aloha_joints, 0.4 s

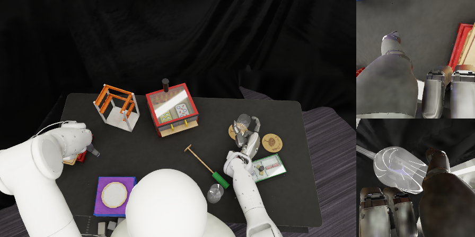R joints 24 -20 64 62 -76 -52 9, 602 -277 104, 94 32 -7, -31 94 11, 79, tips -59 -53 202, -58 -144 199, -28 -76 99, -8 -78 92, 10 -84 81. L joints 128 -24 -92 90 -21 1 -12, 444 372 117, -32 -5 -95, 77 57 -29, 95, tips -58 47 200, -61 161 198, -19 77 101, 2 79 94, 20 86 84. Camera 63 -15 1165, 46 2 -89, 4 -100 -1
[2.229, -0.418, -1.614, 1.577, -0.365, 0.017, -0.206, 1.00, -0.058, 0.047, 0.200, -0.061, 0.161, 0.198, -0.019, 0.077, 0.101, 0.002, 0.079, 0.094, 0.020, 0.086, 0.084, 0.416, -0.356, 1.109, 1.080, -1.328, -0.910, 0.148, 0.83, -0.059, -0.053, 0.202, -0.058, -0.144, 0.199, -0.028, -0.076, 0.099, -0.008, -0.078, 0.092, 0.010, -0.084, 0.081]

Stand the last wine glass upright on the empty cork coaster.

[2.274, -0.185, -1.580, 1.791, -0.682, -0.053, -0.136, 1.00, -0.058, 0.047, 0.200, -0.061, 0.161, 0.198, -0.019, 0.077, 0.101, 0.002, 0.079, 0.094, 0.020, 0.086, 0.084, 0.238, -0.435, 1.198, 1.359, -1.460, -0.910, -0.015, 0.86, -0.059, -0.053, 0.202, -0.058, -0.144, 0.199, -0.028, -0.076, 0.099, -0.008, -0.078, 0.092, 0.010, -0.084, 0.081]
